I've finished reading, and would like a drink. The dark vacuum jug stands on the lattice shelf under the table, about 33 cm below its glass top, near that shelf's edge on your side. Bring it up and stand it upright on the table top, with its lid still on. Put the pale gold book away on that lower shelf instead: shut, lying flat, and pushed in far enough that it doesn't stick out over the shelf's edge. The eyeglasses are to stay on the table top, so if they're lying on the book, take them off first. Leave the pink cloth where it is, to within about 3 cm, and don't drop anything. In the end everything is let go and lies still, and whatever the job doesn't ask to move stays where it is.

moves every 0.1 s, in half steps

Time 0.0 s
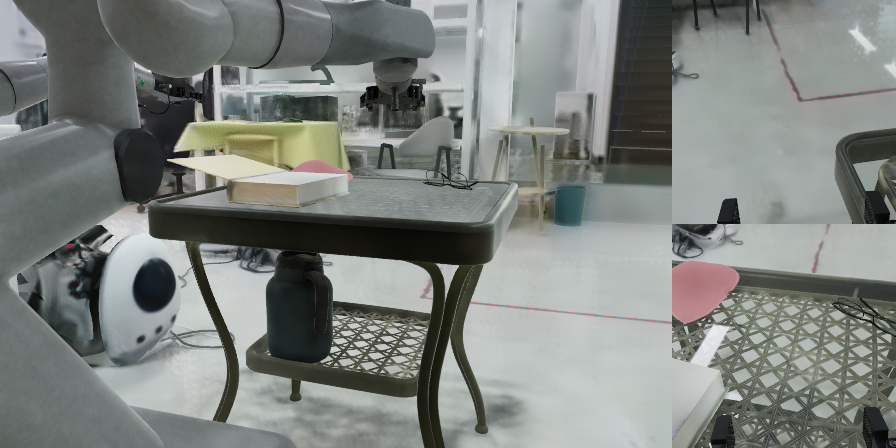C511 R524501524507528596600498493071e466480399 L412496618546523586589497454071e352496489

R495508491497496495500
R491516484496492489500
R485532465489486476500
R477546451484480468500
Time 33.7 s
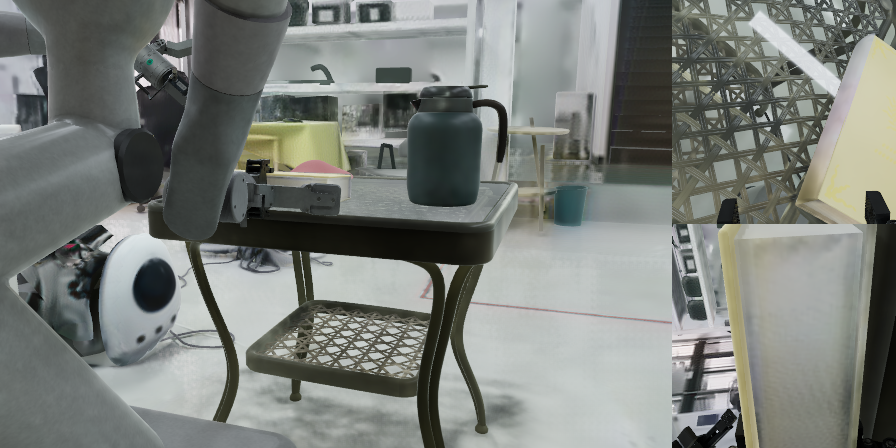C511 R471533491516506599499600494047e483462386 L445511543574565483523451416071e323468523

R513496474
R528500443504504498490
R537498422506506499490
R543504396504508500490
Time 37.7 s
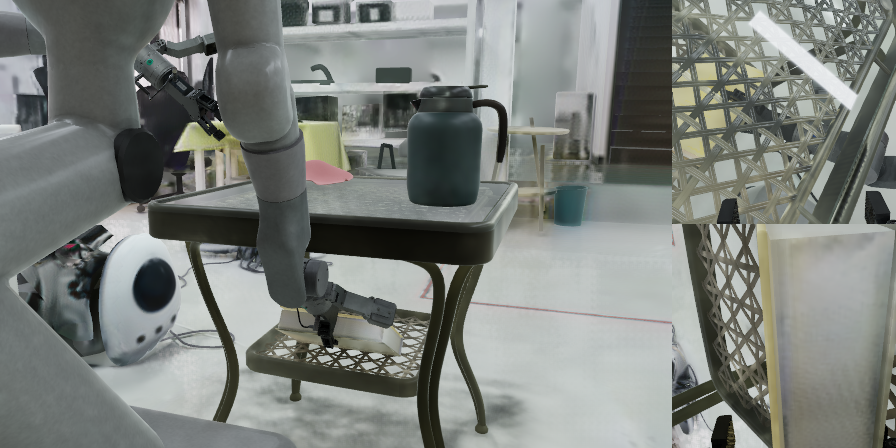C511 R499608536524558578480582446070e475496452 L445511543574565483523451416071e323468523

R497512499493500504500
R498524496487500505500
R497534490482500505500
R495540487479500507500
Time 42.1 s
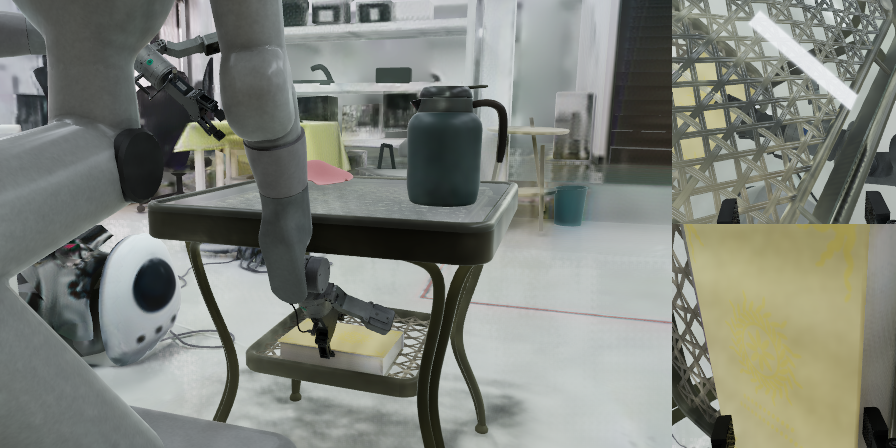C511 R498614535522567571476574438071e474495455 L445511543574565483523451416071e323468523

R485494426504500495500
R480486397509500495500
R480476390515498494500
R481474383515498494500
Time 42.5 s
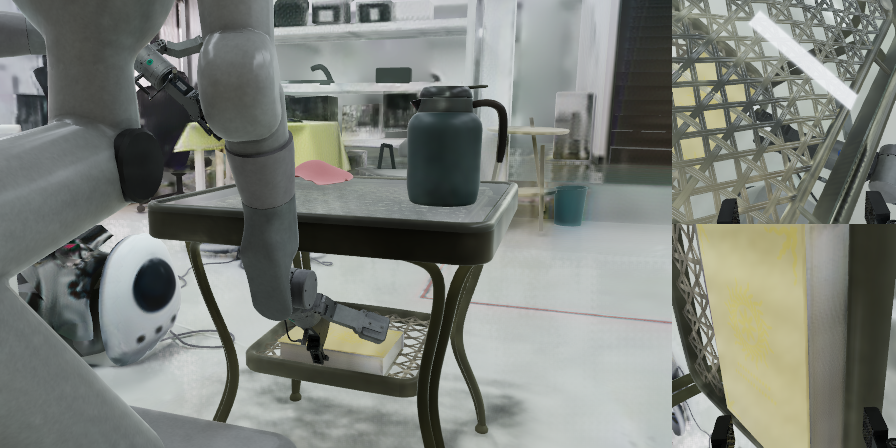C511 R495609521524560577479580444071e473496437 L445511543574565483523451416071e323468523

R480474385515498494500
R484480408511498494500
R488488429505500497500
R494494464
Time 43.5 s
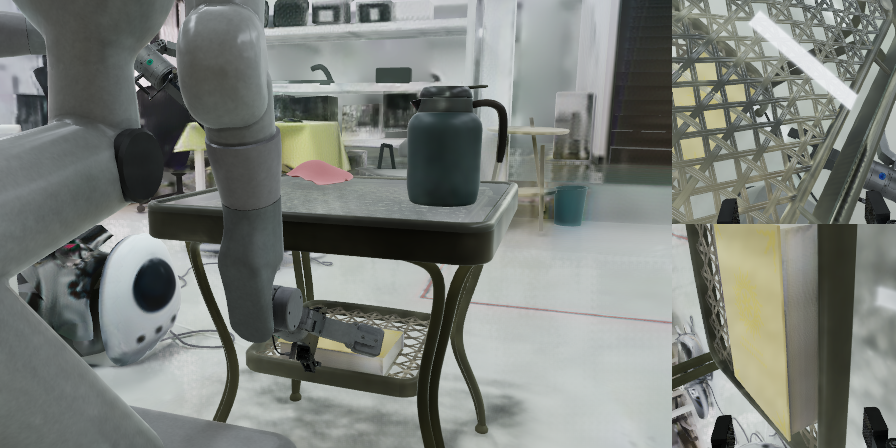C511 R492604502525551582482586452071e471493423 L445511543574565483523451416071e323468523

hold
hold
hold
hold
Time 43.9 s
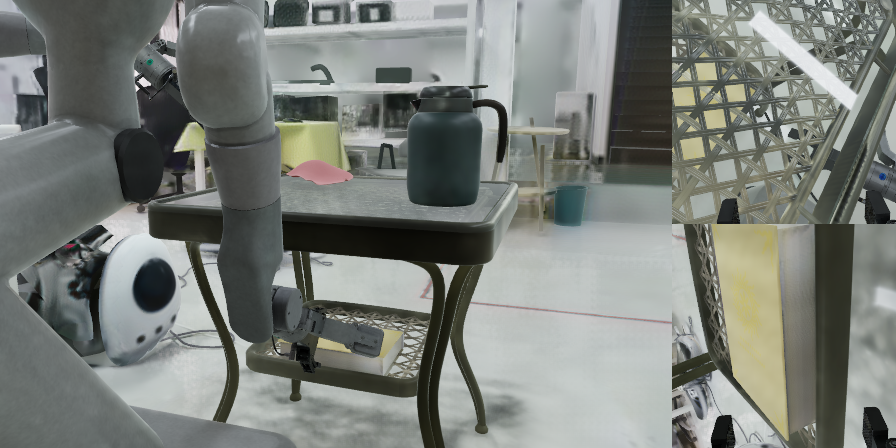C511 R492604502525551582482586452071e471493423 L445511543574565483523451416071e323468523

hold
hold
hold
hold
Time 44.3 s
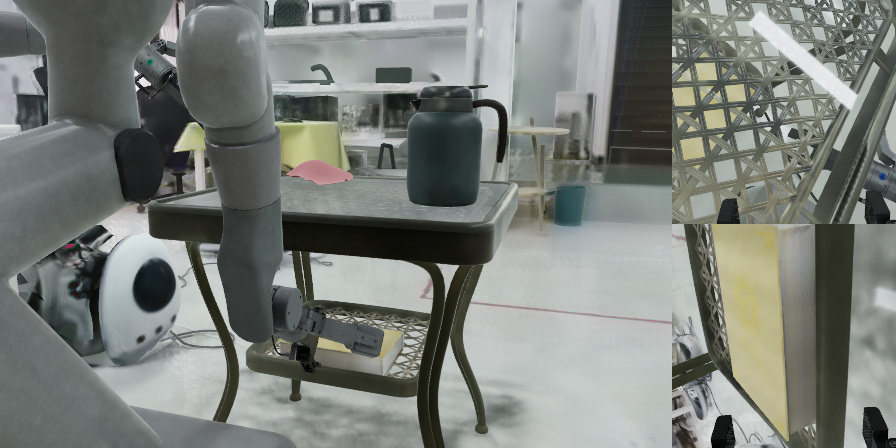C511 R492604502525551582482586452071e471493423 L445511543574565483523451416071e323468523

hold
hold
hold
hold
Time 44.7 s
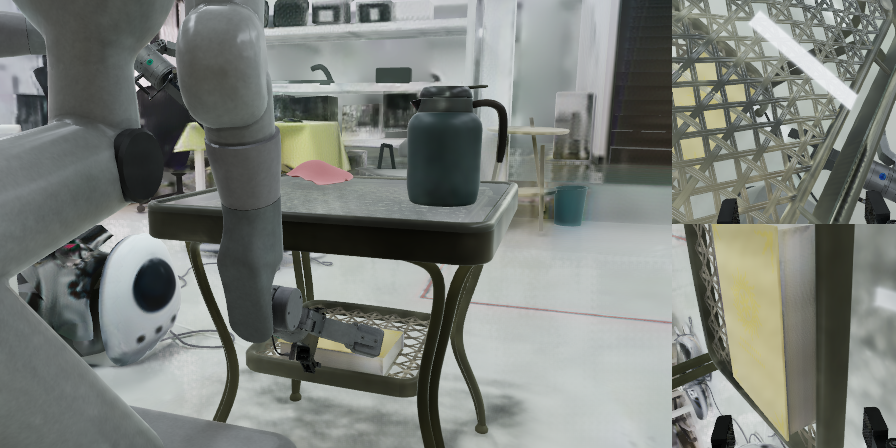C511 R492604502525551582482586452071e471493423 L445511543574565483523451416071e323468523

done
